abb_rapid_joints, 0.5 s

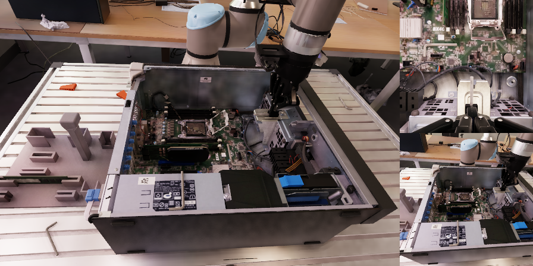R joints 94 -100 133 -123 -90 -86, 348 157 117, 0 0 -100, -100 0 0, 2. Camera 767 -94 484, -68 10 -73, 7 99 7
MoveAbsJ [94.0,-99.6,132.7,-123.1,-90.2,-85.9], vmax, fine, tool0;
g_MoveTo 2.4;

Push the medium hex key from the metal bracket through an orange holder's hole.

MoveAbsJ [88.7,-103.8,128.9,-114.9,-90.1,-79.9], vmax, fine, tool0;
g_MoveTo 0.0;
